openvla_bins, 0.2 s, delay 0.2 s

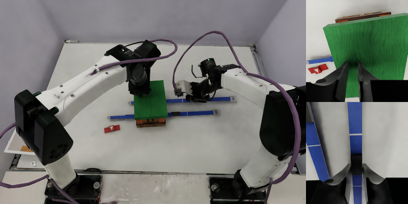R 194 -14 754, -37 32 87, -5 -95 32, 19. L -46 -38 653, 5 11 99, 100 4 -5, 14. Camera 706, -1 -45 -89

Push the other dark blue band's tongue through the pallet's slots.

123 129 129 127 124 129 41 128 128 128 128 128 128 38
